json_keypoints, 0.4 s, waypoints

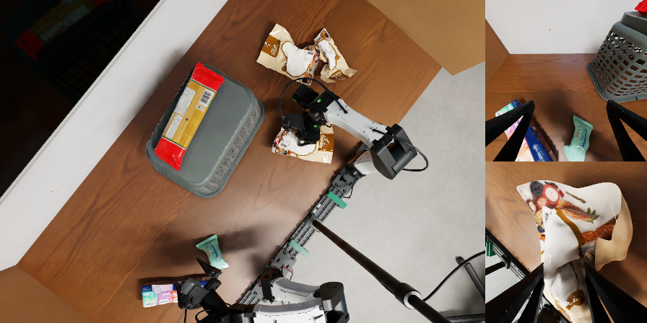R 231 -207 74, -8 44 -89, 43 -79 -43, 48. L 264 365 236, 89 -7 -45, -6 -100 2, 97. Camera 324 25 1275, 2 -3 -100, -79 -61 0
{"right": {"points": [241.6, -260.4, 181.0, 216.7, -180.3, 88.6, 246.1, -234.1, 59.1]}, "left": {"points": [157.6, 372.4, 290.0, 260.9, 306.2, 237.4, 268.1, 423.0, 234.6]}}

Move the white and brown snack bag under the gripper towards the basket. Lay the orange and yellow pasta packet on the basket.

{"right": {"points": [237.4, -250.9, 165.6, 226.1, -184.9, 65.2, 235.9, -205.7, 53.7]}, "left": {"points": [135.6, 381.0, 245.9, 249.3, 347.7, 183.8, 216.5, 461.0, 175.5]}}
